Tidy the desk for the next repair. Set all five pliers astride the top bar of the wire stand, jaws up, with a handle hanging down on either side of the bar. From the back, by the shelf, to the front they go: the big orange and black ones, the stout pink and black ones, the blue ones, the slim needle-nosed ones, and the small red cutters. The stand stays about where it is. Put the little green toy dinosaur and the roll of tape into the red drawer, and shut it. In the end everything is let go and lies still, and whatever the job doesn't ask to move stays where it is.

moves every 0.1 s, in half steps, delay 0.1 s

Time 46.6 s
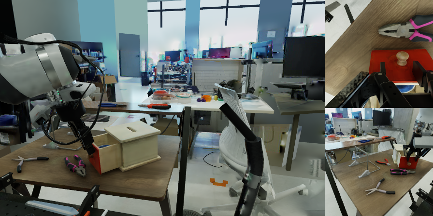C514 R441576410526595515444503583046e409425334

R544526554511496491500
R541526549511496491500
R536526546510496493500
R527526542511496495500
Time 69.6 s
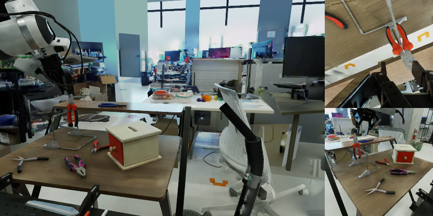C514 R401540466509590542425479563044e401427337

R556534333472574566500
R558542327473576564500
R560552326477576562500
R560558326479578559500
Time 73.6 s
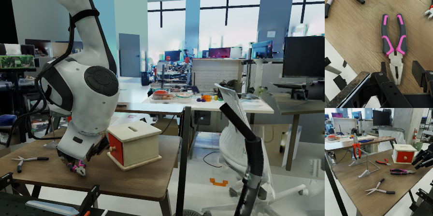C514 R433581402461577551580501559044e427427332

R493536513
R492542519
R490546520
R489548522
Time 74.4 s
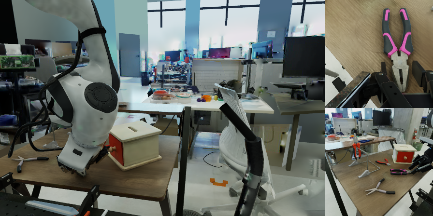C514 R430590405460576552580502559044e430433338

R497514508
R498510506
R498508506
R499508504
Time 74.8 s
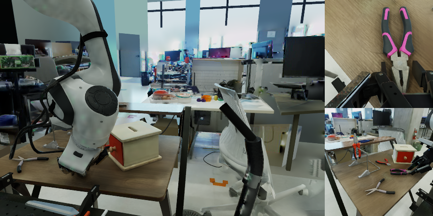C514 R430591406460576552580501559044e430434339

R498508503498500496460
R500506500498500496460
R501504498500500497460
R504502498501500498469
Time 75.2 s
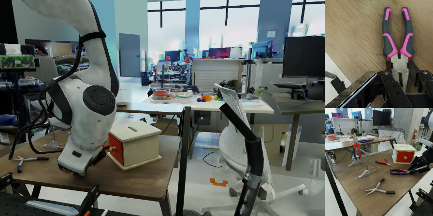C514 R430592406462577551580501559028e430435340

R504502498500500500473
R504502498500502500473
R504502498500502500473
R504502498
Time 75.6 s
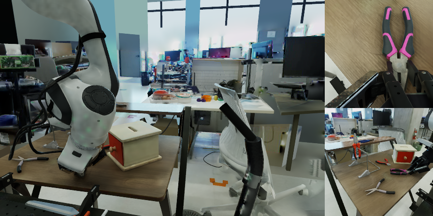C514 R430592406462577552580500559028e430435340

hold
hold
hold
hold
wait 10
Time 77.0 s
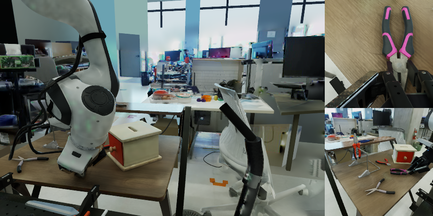C514 R430592406462577552581500559028e430435340

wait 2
R497500500
R497496500
R497492500
R496482502500498500490
R496472502498496499490
R492450504500488493490
R490428507499482487490
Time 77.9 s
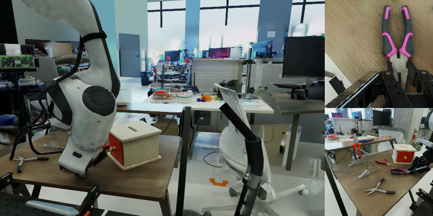C514 R431592406462577551580499560028e429434339

R480396518500470480490
R467370528502462474490
R451344536503452468490
R441330541505446462490
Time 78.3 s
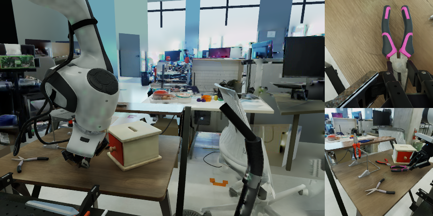C514 R431582410464582545567490573028e424429334

R430322546510436455490
R425318549512430449490
R419324560516426445490
R417330566517424443490
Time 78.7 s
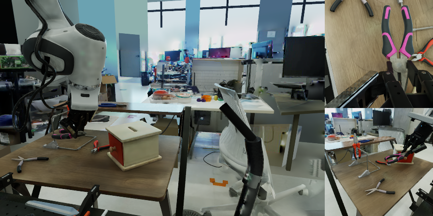C514 R424559421470588537532473591028e413420324

R413344575522424442490
R413356585525424442490
R416372595528426441490
R419384602529430440490
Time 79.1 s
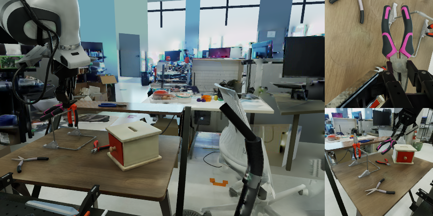C514 R413539434483591537482460590028e407416316

R424400601531434441490
R426412599531438443490
R432430594532446446490
R436444592532450449490
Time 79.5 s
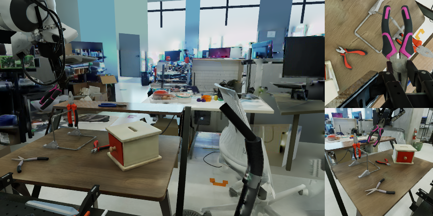C514 R404526449497588547441460570028e405417317

R445460583530456452490
R452470576529462457490
R461478568527468460490
R463480562525472462490
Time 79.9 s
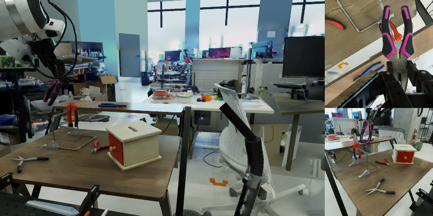C514 R398523459507581559419470550028e405419322

R465486559526474464490
R468488558525476466490
R470494555524480470490
R473496554523482472490
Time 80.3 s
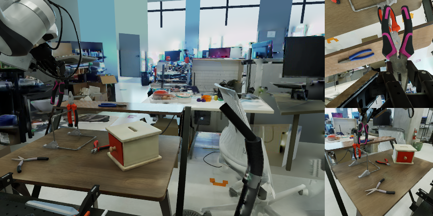C514 R396525465514572568408484537028e403422329

R476496550520484475490
R480494548519488477490
R486492544517492480490
R486488539516494485490
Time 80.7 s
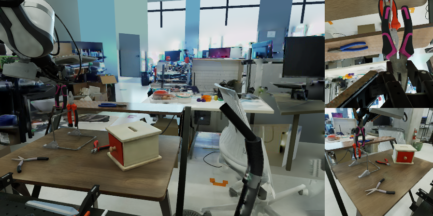C514 R395529469517566573404493528028e400425334

R487484532514496491490
R487480528512498494490
R486476522511500495490
R487472518510500497490
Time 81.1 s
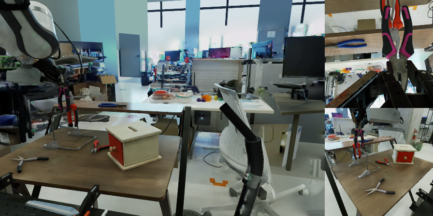C514 R395531472518564575404497526028e399427337

R485470514510500500490
R486468512510500500490
R486468512510500500490
R485468511508500499490
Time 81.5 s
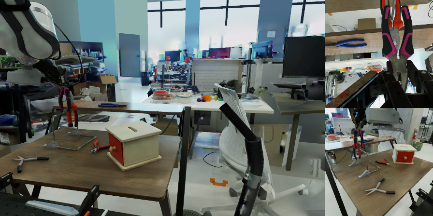C514 R395531473519563575404497526028e398427338

R487472508507500500490
R490478503
R497484498
R502490494
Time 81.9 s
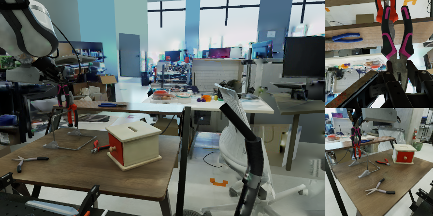C514 R393528475518561577404496526028e398427337

R503494492
R503498492
R503502492
R503504492
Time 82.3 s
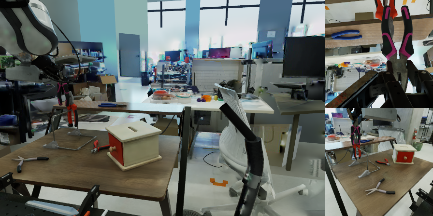C514 R393527475518560578404496526028e398427337

R503504492
R504502495
hold
hold
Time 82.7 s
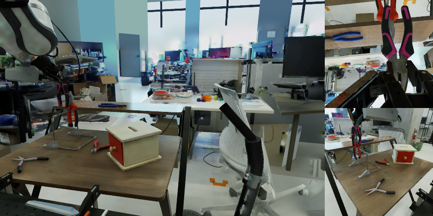C514 R393528474518561577404496526028e398427336

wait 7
R497502500498500499490
R499504502498500496490
R500506500496500495490
R500508500495500494490
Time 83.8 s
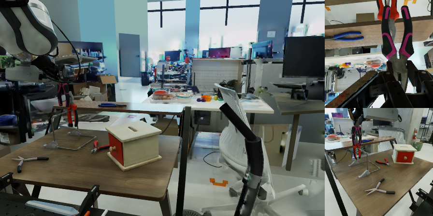C514 R394527474519561577404497526028e398427336

R503512500493502493490
R503514500493502493490
R502522501493502493490
R500526503495500494490
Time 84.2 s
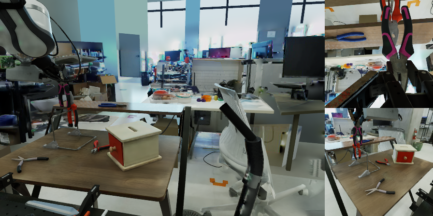C514 R395528473521562575404500527028e398427337

R498534506496500495490
R496542509
R496554512
R495562516
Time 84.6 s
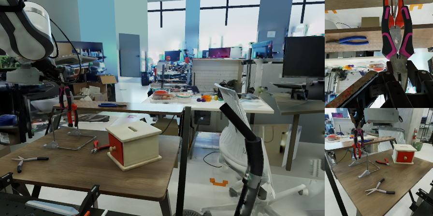C514 R395532472522563574404502527028e398428338

R495568521
R495570524
R496570526
R497570528
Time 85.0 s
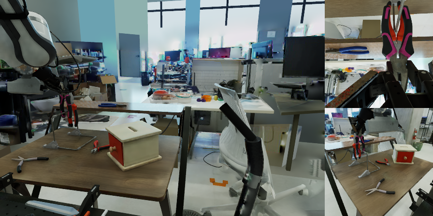C514 R395541472523564574404503527028e397431342

R497564528
R497560528
R497548525
R495540524
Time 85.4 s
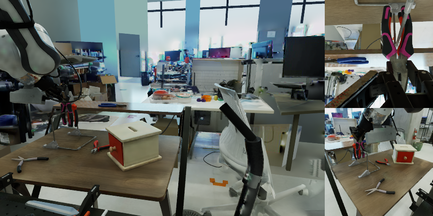C514 R395549473523564574404503527028e397434346

R496530522
R496522519
R496518519
R497514518
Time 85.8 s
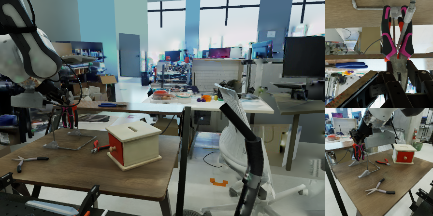C514 R395552473523564574404503527028e397436347

R497512518
R498512516
R498514516
R498514513
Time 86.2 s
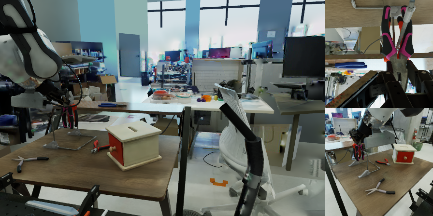C514 R395552474523563574404503527028e397436348

R497512510
R498506506
hold
hold
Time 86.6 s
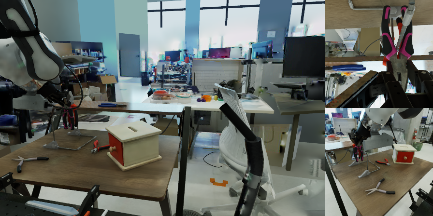C514 R395554476523563574404502527028e396438349

R501496498
R500496497
R501498496
R501498496
R501498496
R501498496
R498498496
R498498496
R498498496498500499520
R501498496498500499520
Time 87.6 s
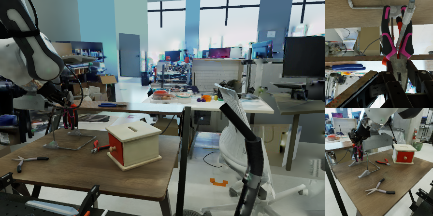C514 R395553476523563574404502527028e396438350

R501498496498500499520
R501498496498500499512
R501502496
R500504493
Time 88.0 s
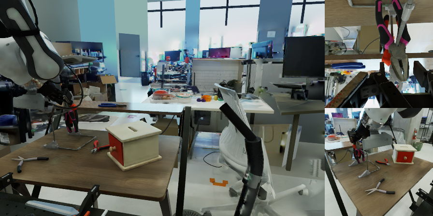C514 R395552476523563575404502527048e397438349

R500506493
R499504494
R501502496
hold
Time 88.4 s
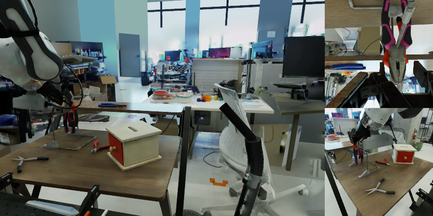C514 R395553476523563574404503527048e397438349

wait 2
R498496499
R498492496
R497486490
R495478486
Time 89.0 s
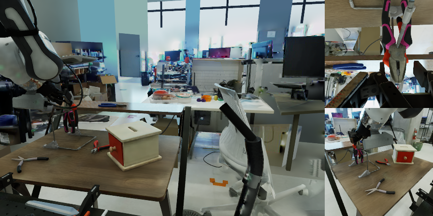C514 R395552475523563574404503527048e397437348

R495470479498502506500
R495464476497504510500
R497460473493506517500
R501458471490506520500
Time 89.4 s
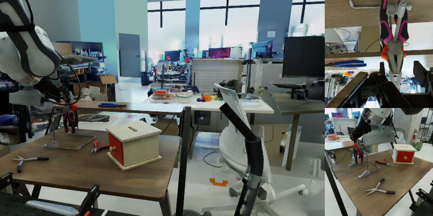C514 R393548473522565573404499529048e397434345

R508460471488508526511
R513460472486510529511
R518468476484512533508
R521474481483512537500
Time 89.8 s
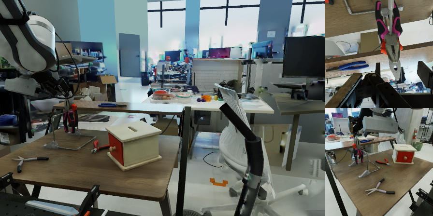C514 R394541470516573567407488535059e401430341

R525484486483514537500
R525490489482514539500
R530496492481516540500
R532496496479518542500
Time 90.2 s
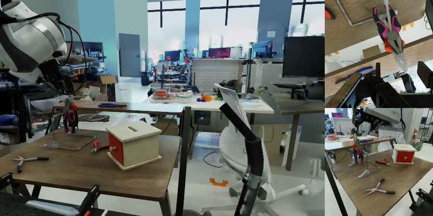C514 R398538469505581559415472545059e408428338

R550498502476524544500
R560500509470530548500
R572504523469538557500
R579506540467544563500
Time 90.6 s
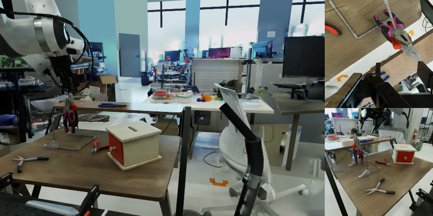C514 R407536467494588548431462562059e420429336

R594512561466550571500
R605516574465556579500
R613522587466564584500
R618526593465570589500
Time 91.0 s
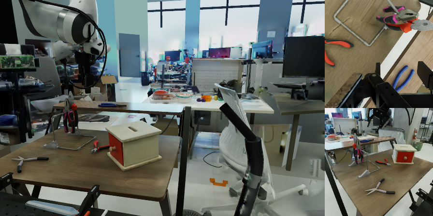C514 R423537472476590536465457584059e432436339

R614534598464576590500
R610540600464580590500
R600548594466578584500
R589554589470574579500
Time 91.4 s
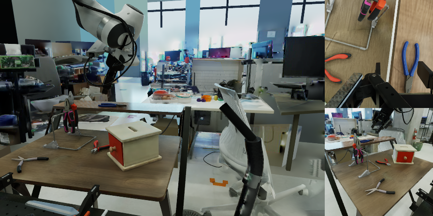C514 R439540482452580536515468593059e444451346

R571554576472566569500
R561550566474560563500
R544544554478548551500
R533536546481540543500
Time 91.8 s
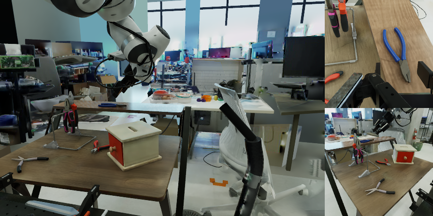C514 R448546490441568544549487586059e450467351

R519530536487530532500
R512524528487522525500
R509518519490516517500
R508514513491512513500
